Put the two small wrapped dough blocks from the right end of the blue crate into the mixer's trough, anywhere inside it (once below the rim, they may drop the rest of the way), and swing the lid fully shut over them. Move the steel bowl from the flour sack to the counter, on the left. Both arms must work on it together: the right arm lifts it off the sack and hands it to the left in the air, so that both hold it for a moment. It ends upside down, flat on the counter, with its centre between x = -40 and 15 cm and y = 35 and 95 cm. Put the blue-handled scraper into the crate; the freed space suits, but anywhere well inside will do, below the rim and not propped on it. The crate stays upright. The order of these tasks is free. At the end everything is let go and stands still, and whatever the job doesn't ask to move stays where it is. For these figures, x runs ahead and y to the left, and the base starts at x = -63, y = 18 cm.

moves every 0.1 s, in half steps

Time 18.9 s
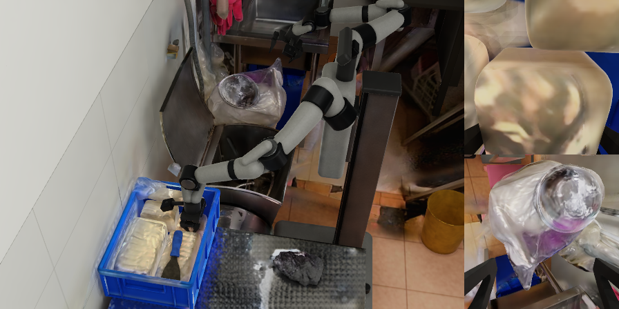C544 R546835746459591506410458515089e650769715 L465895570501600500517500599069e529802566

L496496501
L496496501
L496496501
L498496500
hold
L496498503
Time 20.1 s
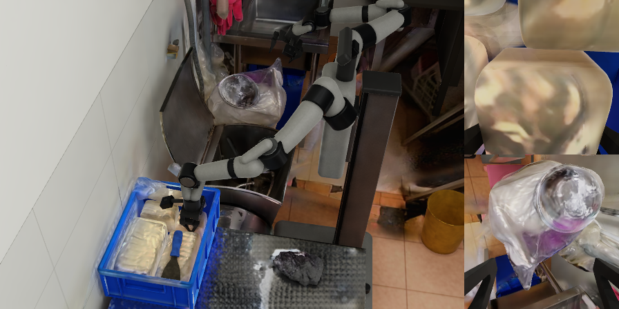C544 R546835746459591506410458515089e650769715 L465892572501600501517499598069e529800566

L486430499
L488428492
L489428494e498448513
L486420499e497442519
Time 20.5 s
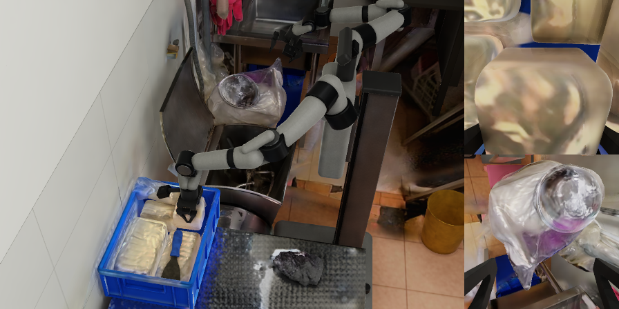C544 R546835746459591506410458515089e650769715 L463879571501600500518500598069e529792566

L478408502
L475398506
L479400506
L483410507500502500490
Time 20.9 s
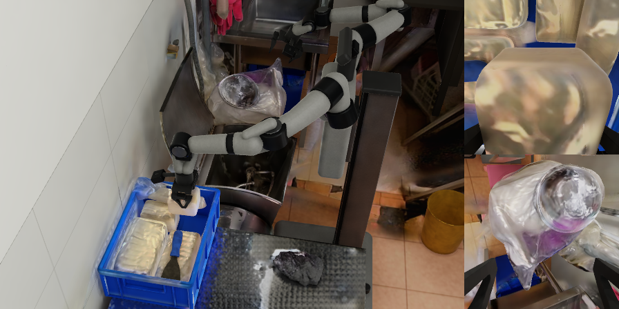C544 R546835746459591506410458515089e650769715 L460860572501600501517499598069e529783569

L485418507e499454527
L498440523498510500490e504456524
L503452538496518503490
L518476568498530502490
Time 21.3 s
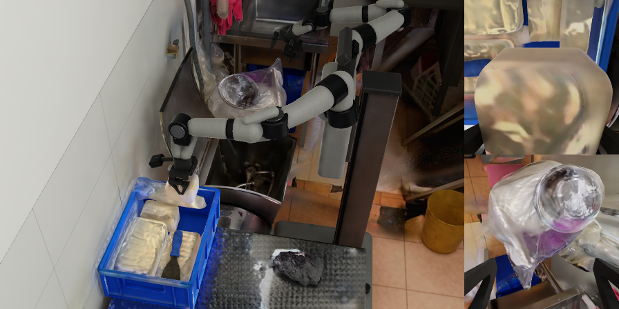C544 R546835746459591506410458515089e650769715 L460849578500600500526500596069e530776572

L531494586502536500490
L540508599500544500490
L542510602500546502490e512474510
L546510614500550502490e507472519
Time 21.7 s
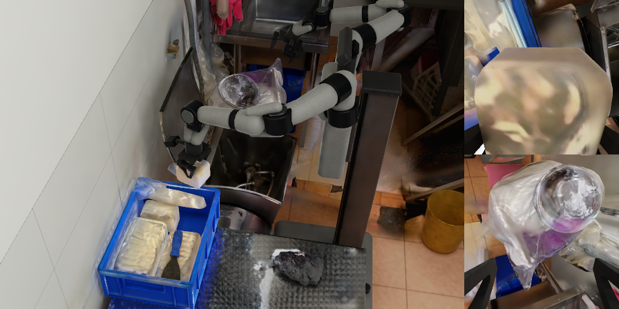C544 R546835746459591506410458515089e650769715 L469852598501600500554500584069e532773572

L544504620500550502490
L541504627500554502490
L544512622500554502490
L547516618500552500490
